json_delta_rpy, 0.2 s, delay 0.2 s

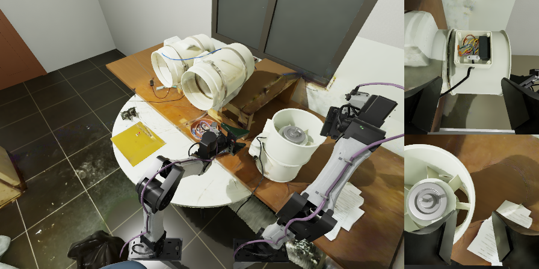R 326 -451 369, 78 -29 -56, -34 -94 2, 53. L 397 -161 234, 60 -80 -1, 1 -1 100, 87. Camera -125 6 889, 64 2 -77, 2 -100 -2

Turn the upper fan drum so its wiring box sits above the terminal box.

{"done": true}
